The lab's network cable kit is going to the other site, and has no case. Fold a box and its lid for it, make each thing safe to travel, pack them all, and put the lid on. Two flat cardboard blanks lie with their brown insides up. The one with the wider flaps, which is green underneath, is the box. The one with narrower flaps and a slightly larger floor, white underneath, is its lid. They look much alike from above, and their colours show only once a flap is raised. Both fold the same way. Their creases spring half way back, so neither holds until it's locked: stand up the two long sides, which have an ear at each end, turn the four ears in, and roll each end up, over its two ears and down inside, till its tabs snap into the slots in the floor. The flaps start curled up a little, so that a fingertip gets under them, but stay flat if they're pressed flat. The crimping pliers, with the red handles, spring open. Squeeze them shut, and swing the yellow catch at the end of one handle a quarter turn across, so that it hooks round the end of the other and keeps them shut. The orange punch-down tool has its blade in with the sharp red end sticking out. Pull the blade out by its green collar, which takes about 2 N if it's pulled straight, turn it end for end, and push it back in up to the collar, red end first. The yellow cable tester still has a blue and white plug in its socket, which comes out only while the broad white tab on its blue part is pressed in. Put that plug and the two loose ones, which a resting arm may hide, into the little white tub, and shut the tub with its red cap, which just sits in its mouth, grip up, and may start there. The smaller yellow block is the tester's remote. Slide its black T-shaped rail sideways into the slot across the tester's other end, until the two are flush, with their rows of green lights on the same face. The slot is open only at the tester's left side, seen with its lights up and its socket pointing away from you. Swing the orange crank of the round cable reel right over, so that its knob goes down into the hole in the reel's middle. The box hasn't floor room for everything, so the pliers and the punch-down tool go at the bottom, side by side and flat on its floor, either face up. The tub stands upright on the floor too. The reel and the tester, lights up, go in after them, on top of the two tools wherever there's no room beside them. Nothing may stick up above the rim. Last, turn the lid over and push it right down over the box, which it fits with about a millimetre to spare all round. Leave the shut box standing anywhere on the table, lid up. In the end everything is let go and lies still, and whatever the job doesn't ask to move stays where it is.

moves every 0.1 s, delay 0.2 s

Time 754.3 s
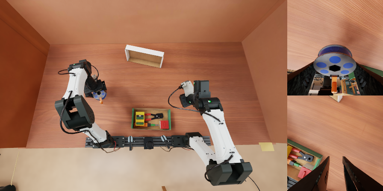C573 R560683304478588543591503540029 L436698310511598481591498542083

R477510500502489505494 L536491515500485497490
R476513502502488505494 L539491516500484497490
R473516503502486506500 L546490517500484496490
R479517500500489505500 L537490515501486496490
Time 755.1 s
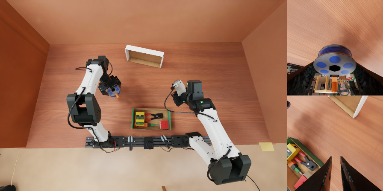C573 R548685309461579547581506559019 L457698316518596480580497560083

R478513498501488505494 L539489517501485496490
R476512500503487505494 L542489518500485496490
R473513501504486506500 L549489519500484495490
R479513497502489504500 L540490515500487495490
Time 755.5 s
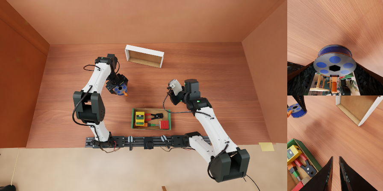C573 R540686312450572548573505569012 L469697319522596481572497569083

R479513497501488505495 L539489514499486495490
R476512499503487505495 L542488516499485496490
R473513500504486506500 L550488517499485495490
R479513495501489504500 L541489512500487495490
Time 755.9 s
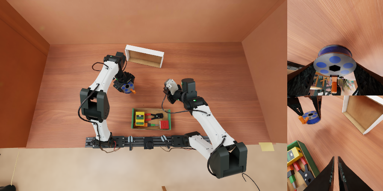C573 R535686314442567547566504575007 L479698322525595482565497576083

R481513495501489504494 L538489512499487495490
R481511497502489504494 L534488512499487496490
R481512496502489504500 L535488513499488496490
R483513494500491504500 L533489509499490496490
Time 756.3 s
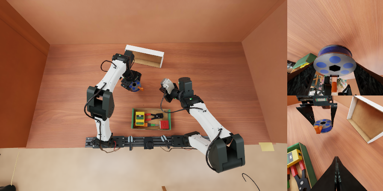C573 R529687316434560545557502582000 L490698325528594483557498582083

R485512494500492503500 L529488509500491496490
R488512494499493502500 L525488508500492496490
R491512494499494501500 L521488508501493496490
R494509495499496501500 L514491505500495497490
